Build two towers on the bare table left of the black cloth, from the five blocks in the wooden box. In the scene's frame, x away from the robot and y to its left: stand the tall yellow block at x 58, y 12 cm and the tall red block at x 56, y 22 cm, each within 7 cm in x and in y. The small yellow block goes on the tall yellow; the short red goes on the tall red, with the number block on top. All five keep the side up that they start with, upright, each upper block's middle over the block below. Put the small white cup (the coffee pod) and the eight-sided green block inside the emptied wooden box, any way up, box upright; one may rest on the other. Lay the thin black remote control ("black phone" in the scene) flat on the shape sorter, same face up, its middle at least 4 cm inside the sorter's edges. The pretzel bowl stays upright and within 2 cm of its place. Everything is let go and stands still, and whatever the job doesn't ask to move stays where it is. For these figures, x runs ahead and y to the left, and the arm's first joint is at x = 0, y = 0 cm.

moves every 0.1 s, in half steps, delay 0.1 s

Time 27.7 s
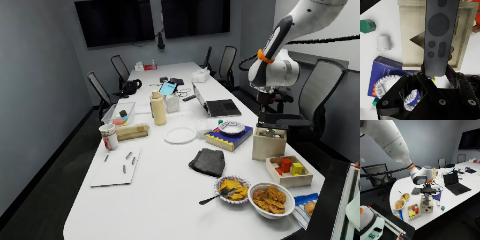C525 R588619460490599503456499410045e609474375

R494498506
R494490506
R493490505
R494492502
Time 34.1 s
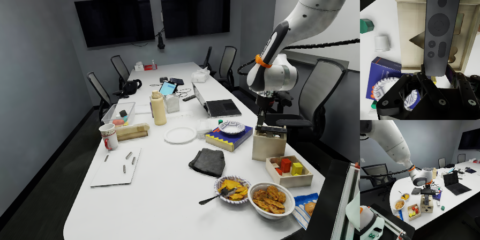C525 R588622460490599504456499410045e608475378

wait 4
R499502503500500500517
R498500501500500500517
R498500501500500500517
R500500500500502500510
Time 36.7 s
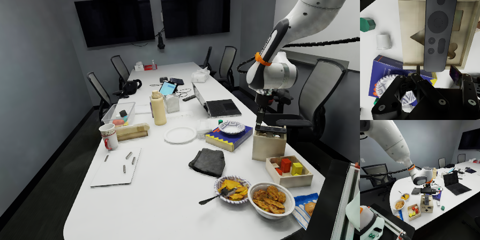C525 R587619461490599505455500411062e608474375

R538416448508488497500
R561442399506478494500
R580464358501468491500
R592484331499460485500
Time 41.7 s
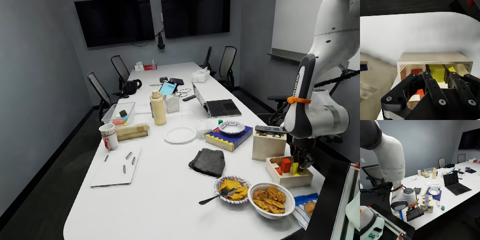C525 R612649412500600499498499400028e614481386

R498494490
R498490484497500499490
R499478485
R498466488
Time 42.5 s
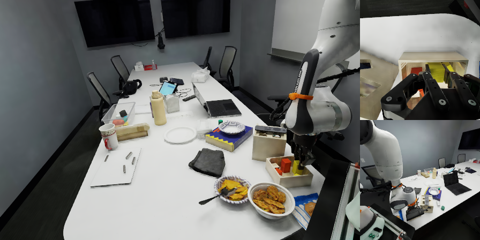C525 R613644412500600499498499400028e615477381

R496408484
R498436482
R497462480
R498478482
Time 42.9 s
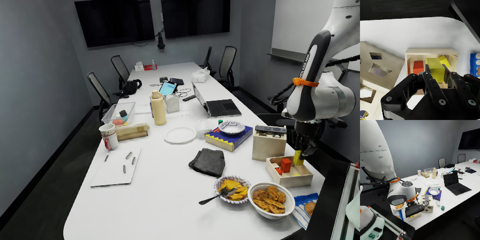C525 R613633413501600500499500400028e614469367

R496486484
R495486487
R495486491
R495486493
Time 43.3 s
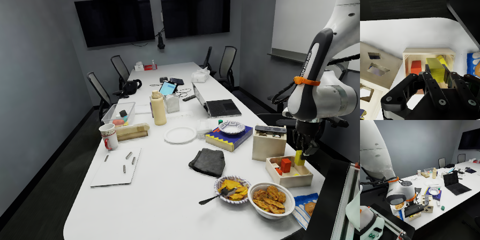C525 R613633412501600499499499400028e614468365

R495488493
R495488493
R495490493
R495490493
R495490493
R496490495
R496490495
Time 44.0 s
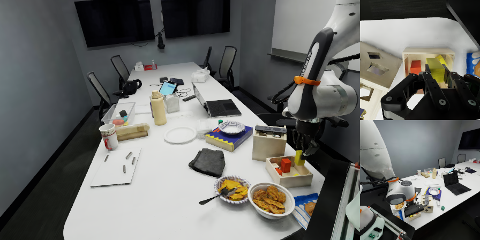C525 R613632411501600499499499400028e614468364

R496490495
R496490495
R496492495
R497492497
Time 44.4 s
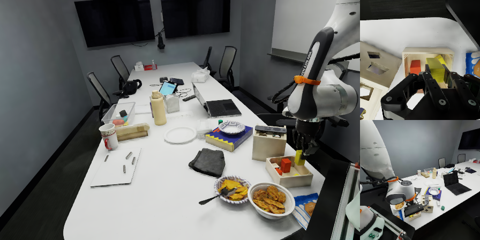C525 R613632411501600499499499400028e614468364

R497492497
R497492497
R497492497
R497494497
R497494497
R497494497
R497494497
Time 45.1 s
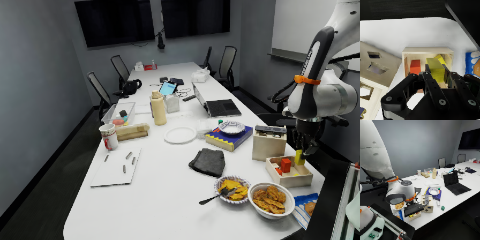C525 R613632411501600499499499400028e614467363

R499496496
R499496496
R499496498
R497496499
R497496499
R497496499
R497496499
R497496499
R497496499
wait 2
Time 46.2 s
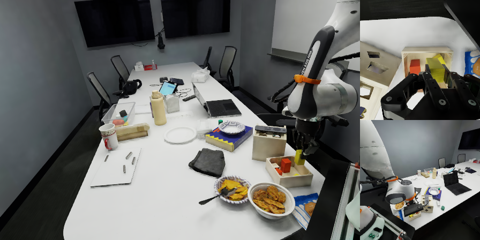C525 R612631411501600499498499400028e614467362

hold
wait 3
R500494500
R498488501
R470486500
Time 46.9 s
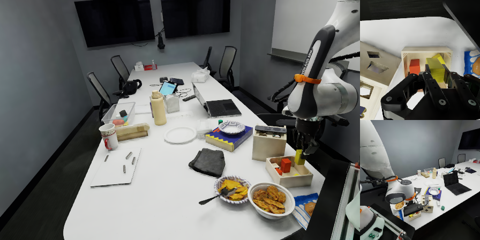C525 R612631411501600498498498400028e614467361

R443484502
R396488501501504502490
R360492502500506500490
R333496503500512500490
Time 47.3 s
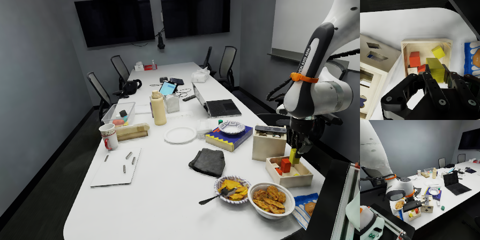C525 R604629410501600499496499400028e612466359

R320498508500516500490
R316502509500522500490
R315508512500526500490
R315516512498528501490
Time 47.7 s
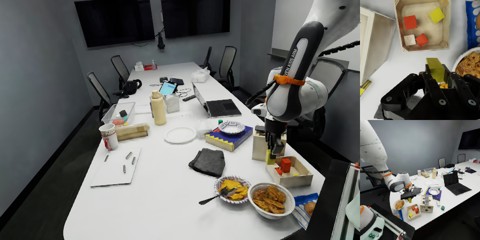C525 R578626410500600500487500401028e605466357

R315520512497530499490
R314524514497530499490
R314528514497530499490
R314530516497530497490
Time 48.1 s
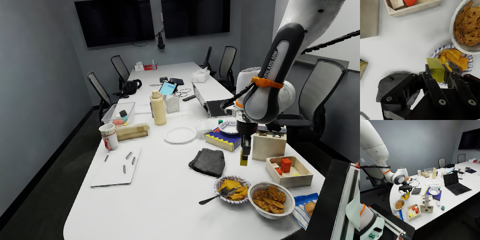C525 R550625410499600501472500404028e596469359

R315532518497530497490
R316538520497530497490
R315546523499528496490
R321568522499524496490
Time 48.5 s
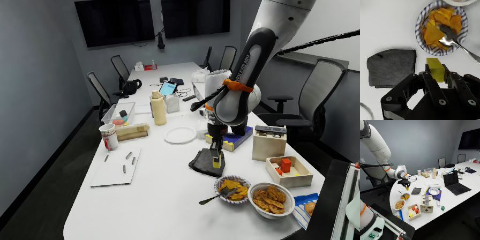C525 R523624409499600500458499409028e585474362

R327588520499522496490
R361618521499516496490
R395640521498512494490
R437640521498508494490
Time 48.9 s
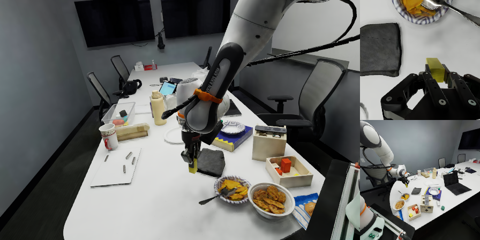C525 R500630409498600500448499415028e571484365

R467628520499504496490
R482594519
R486562516
R488540513
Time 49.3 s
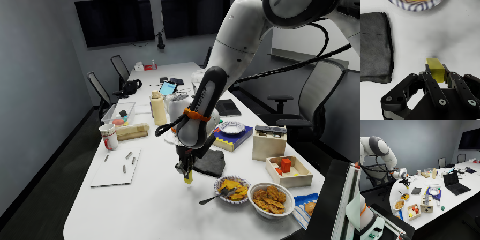C525 R495644411501600498446499416028e562494370

R488530509
R492530507
R493530505
R495532504
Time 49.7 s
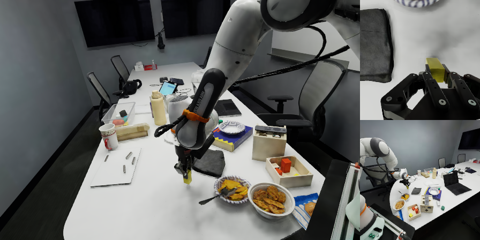C525 R494644412501600499446499416028e562495370

R495532504
R495532504
R495532504
R495532504
R495530504
R495524504
R497514503
R497504503
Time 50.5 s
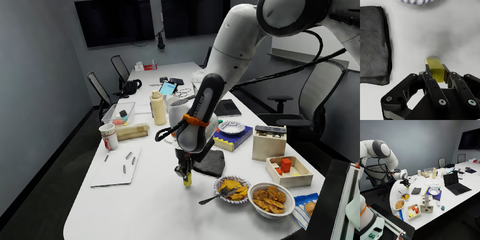C525 R494648412500600499446499416028e560498371

R499496503
R501492502
R503492501
R504492501
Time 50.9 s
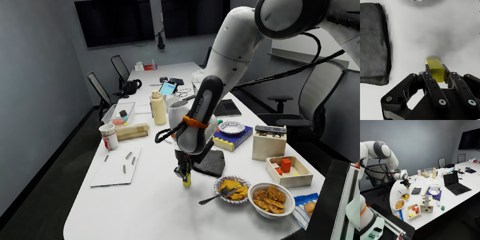C525 R493649412500600499446499416028e560499372

R504494499
R504494499
R504494499
R504494499
R504494499
R504500499
R504508499
R504506499
R504506499
R504506499
R504506499
R504506499
R502506499
R502504499
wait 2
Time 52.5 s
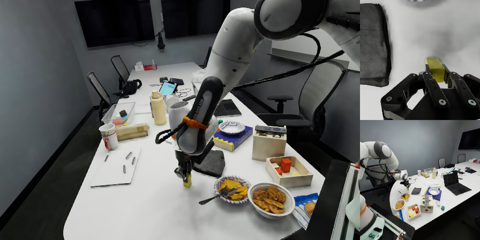C525 R494650412500600499446499416028e559499372

hold
hold
R500500500500500500514
R500500500500500500514
R500500500500500500514
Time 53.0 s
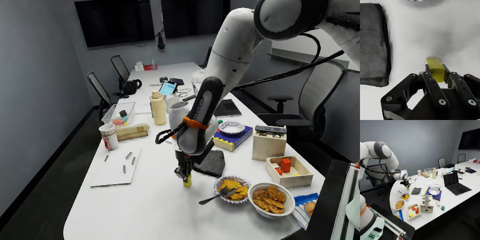C525 R494650412500600499446499416032e559499372

R500500500500500500507
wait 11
R505492496
R511486494499500496500
R511470494
R511454494
R526412489498502494500
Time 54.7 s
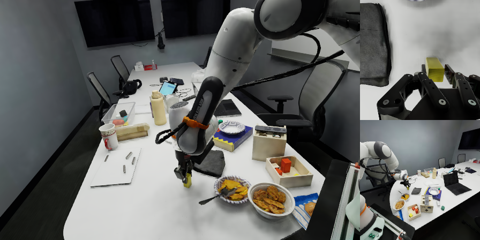C525 R493649412500600499446500416042e560498371

R542374481497504492500
R576364481498508494500
R606366483501514497500
R654400478501522496500
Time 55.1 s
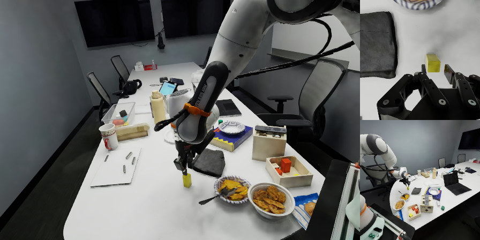C525 R496637413500600500444500417042e566490368

R687432470497528492500
R703460462497532491500
R703474460497536491500
R698482460497540491500
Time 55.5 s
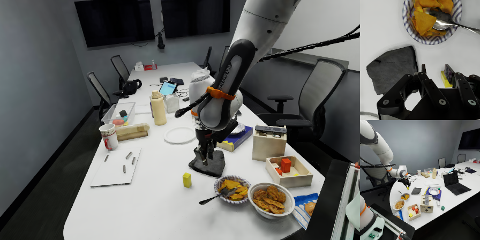C525 R521629412505600500433503426042e578478363

R693482462497540492500
R687482464498542490500
R686482467500542489500
R690482461499542481500
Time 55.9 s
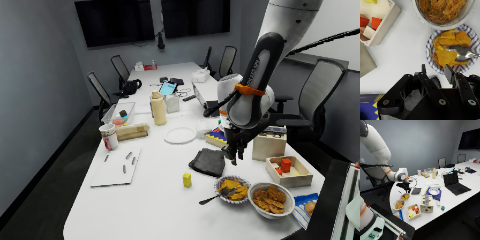C525 R550629408512599496420507441042e588472360

R694484455499542475500
R693486451500540470500
R689486453501538468500
R681506449496532476500
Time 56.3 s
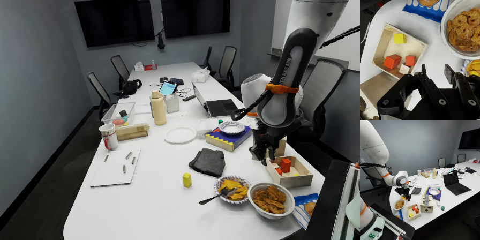C525 R580630403524597493411520458042e597468358

R674524445493528486500
R640542458490522502500
R603554473490516514500
R551552522496508523500
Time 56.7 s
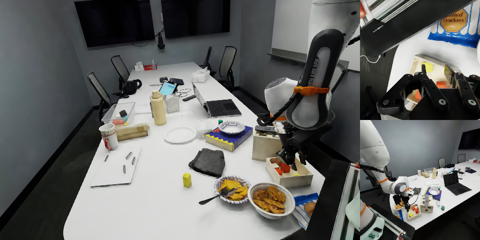C525 R604634396529595487408524471042e602468361

R515546565501502527500
R498532565503500520500
R494520549502498510500
R496512525
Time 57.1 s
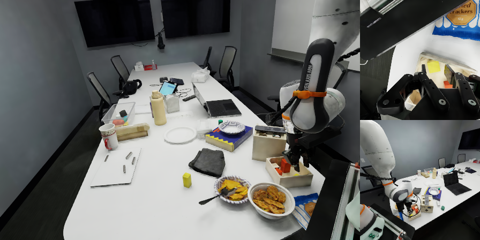C525 R608639401518597486404514474042e603471369

R494506513
R495502510
R497502510
R499502509
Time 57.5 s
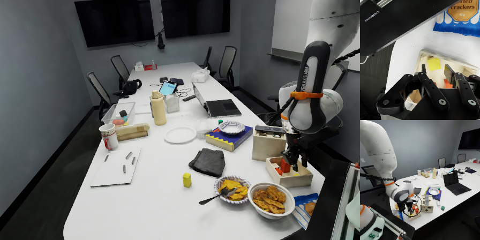C525 R608640402517598486404513473042e602472371

R499502509
R499502509
R499502509
R499502509
R499502509
R500500506
hold
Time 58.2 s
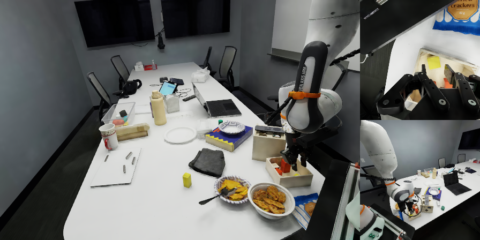C525 R608640403517598486404512473042e602473371

hold
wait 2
R502510499
R502520499
R502542499
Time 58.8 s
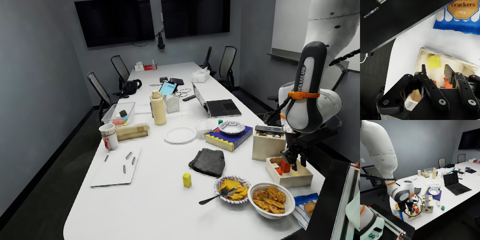C525 R608641403516598486404512473042e602473372

R500560500
R501564502
R503562501
R503544503500500500512
